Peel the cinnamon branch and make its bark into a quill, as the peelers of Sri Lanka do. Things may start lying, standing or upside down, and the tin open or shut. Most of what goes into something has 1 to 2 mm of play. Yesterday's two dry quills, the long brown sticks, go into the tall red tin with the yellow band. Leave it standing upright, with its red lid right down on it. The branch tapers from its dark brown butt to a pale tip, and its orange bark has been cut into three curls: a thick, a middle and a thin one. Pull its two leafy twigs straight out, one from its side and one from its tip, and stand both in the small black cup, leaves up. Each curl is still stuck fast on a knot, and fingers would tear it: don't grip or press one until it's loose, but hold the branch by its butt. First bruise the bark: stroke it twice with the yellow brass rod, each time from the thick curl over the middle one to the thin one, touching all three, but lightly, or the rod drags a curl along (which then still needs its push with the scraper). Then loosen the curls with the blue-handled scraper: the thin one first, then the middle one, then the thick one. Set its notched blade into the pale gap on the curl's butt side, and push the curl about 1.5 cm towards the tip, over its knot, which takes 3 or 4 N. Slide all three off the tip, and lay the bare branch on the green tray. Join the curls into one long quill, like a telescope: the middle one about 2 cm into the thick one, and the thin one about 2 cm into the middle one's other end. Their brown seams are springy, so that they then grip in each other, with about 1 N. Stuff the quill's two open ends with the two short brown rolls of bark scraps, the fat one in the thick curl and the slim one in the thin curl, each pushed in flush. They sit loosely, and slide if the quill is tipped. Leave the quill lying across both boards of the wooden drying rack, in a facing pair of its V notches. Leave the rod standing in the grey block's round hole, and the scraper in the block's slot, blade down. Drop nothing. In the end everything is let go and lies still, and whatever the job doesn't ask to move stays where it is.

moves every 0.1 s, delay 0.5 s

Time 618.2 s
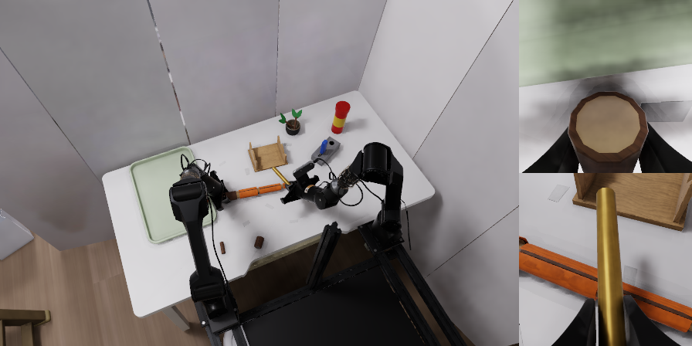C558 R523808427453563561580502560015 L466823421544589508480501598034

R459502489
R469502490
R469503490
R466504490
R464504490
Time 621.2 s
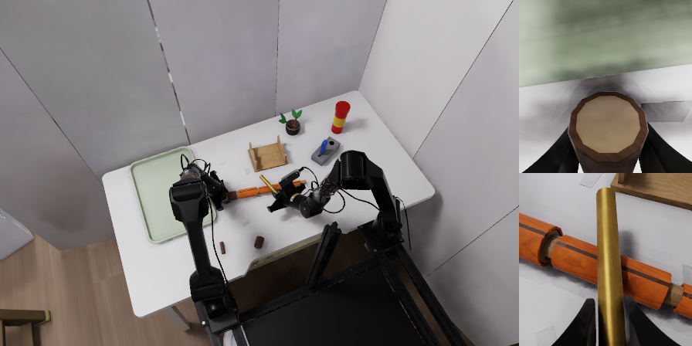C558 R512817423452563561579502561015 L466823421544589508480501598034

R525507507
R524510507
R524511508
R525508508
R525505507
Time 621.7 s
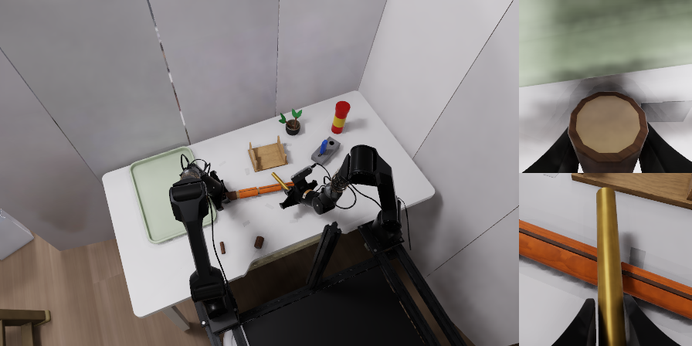C558 R523815426454565560580501560015 L466823421544589508480501598034

R521504505
R517496503
R513488503500501498490
R512484502
R510485502500501497490
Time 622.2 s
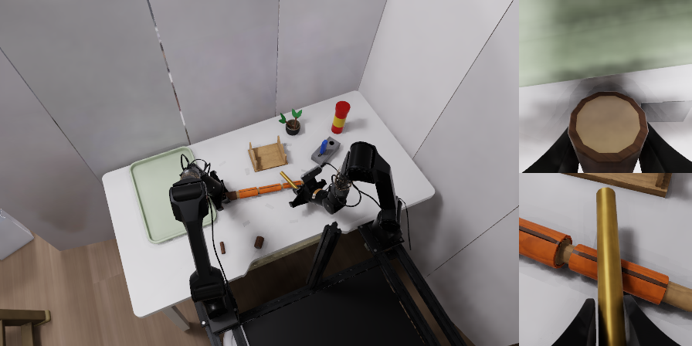C558 R531817428452564560579502561015 L466823421544589508480501598034

R509491502500502497490
R508498503500503498490
R507501502499503498490
R506502502
R506502502
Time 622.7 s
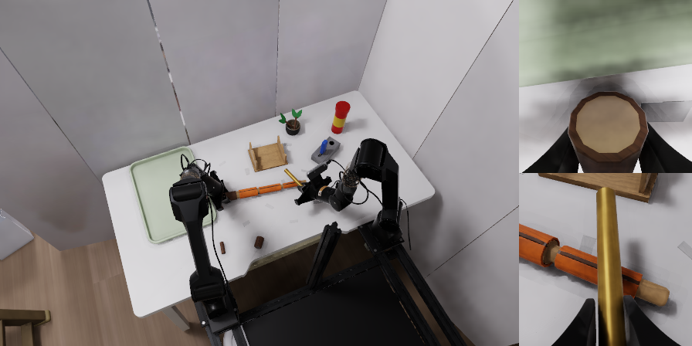C558 R535813428451564560579503562015 L466823421544589508480501598034

R505501502
R505501503
R505501503
R505501503
R505501502
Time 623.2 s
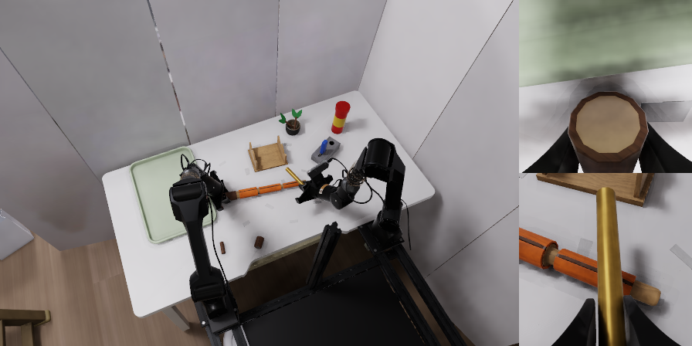C558 R536811428452565560579502561015 L466823421544589508480501598034

R505501502
R504501502
R504501502
R504501501
R503501501
R503501501
R503501501
R503501501
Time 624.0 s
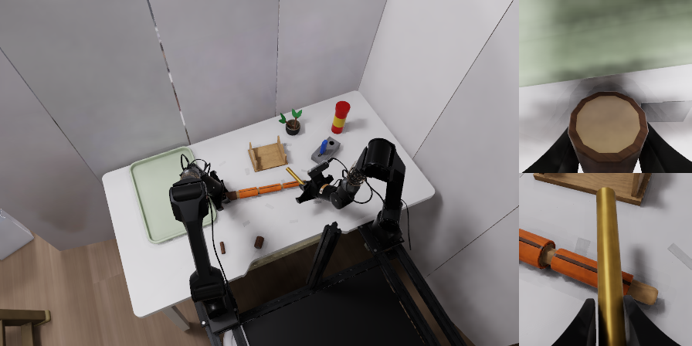C558 R536811429453565560580502560015 L466823421544589508480501598034

R503501501
R503501501
R502501501
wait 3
R501496500
R501492500
R499486500499500501490
R496482500497501503490
R490481501493503506490
R483482502490505509490
R478486503486507512490
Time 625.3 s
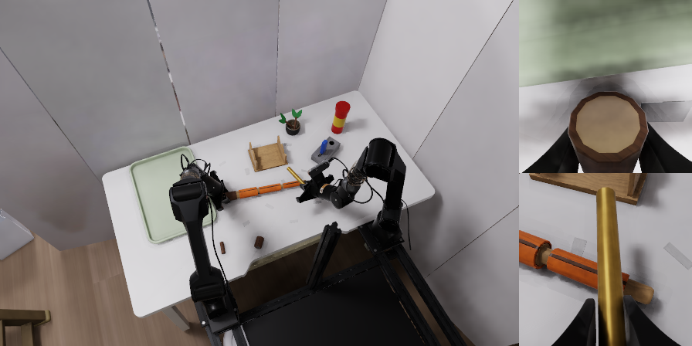C558 R537811429454565560580501560015 L466823421544589508480501598034

R475489504484508514490
R476490505482509515490
R475490506482509515490
R477488508482509514490
R479487510482510514490
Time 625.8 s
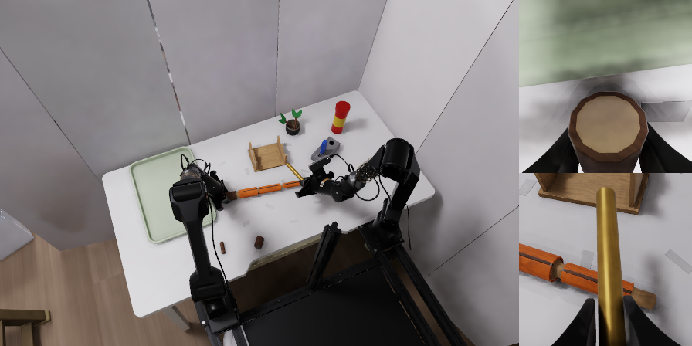C558 R536805429453567558582509557015 L466823421544589508480501598034

R483486512482511512490
R485485514482512511490
R490485518483514509490
R493484520483515508490
R499484523484516506490
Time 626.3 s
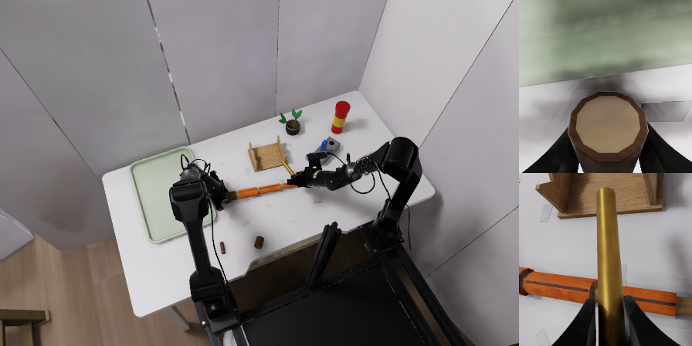C558 R528803431448570548585536539015 L466823421544589508480501598034

R502484524485517506490
R507484526486519504490
R511483527486521503490
R514485529487521502490
R517486530489521501490
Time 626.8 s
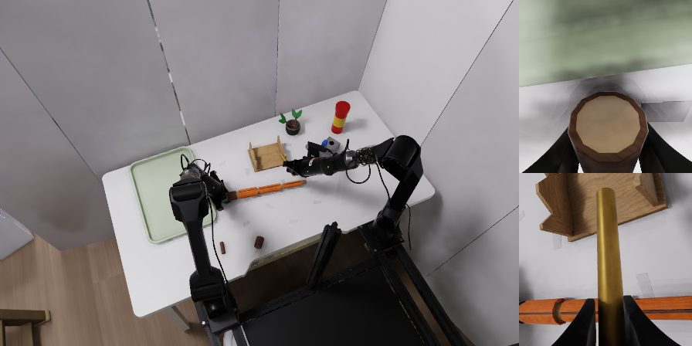C558 R524798438447575540584554508015 L466823421544589508480501598034

R516488528489521502490
R516491527488520503490
R516493526487520503490
R515495525486520503490
R515494522485521505490
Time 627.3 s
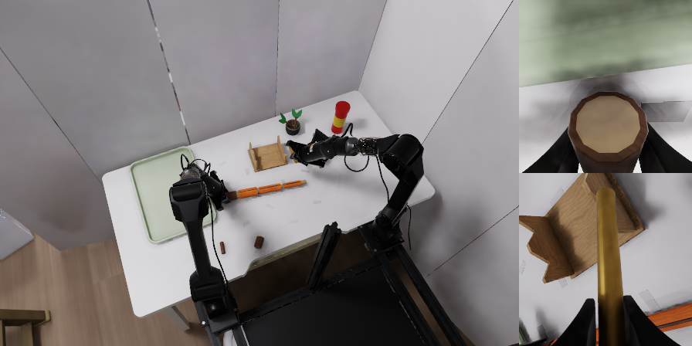C558 R529793449455581538578557473015 L466823421544589508480501598034

R515494521486521505490
R516493520486520506490
R515493520485520506490
R516492519485520507490
R516491518485520507490
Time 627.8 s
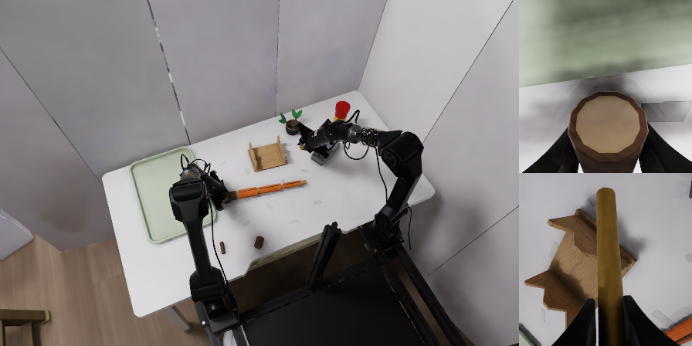C558 R536790460463585537564552444015 L466823421544589508480501598034

R516490517485520507490
R516489516484519508490
R517488515484519508490
R517487514484519509490
R518486513484519509490
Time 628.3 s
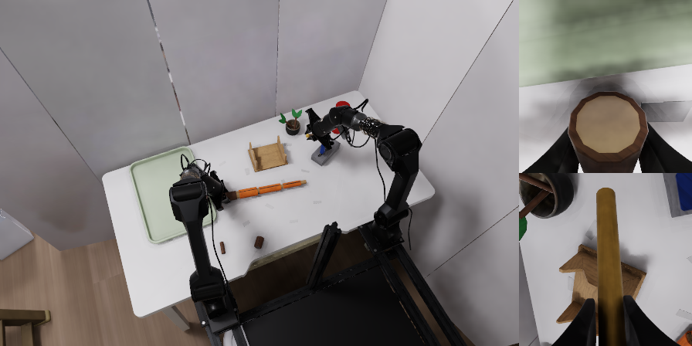C558 R544787468465588531540544420015 L466823421544589508480501598034

R519486512484519509490
R521491511484519509490
R522497510484519508490
R524507508484519506490
R522513506485517505490
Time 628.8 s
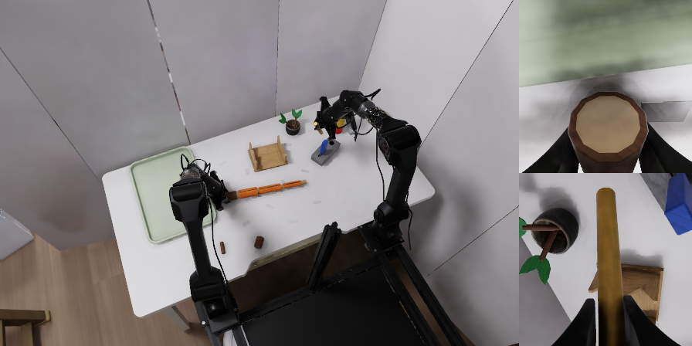C558 R552783476464590524512530405015 L466823421544589508480501598034

R516513504488513504490
R511514502491510503490
R507513501493508502490
R504512501494506502490
R503511499494505502490
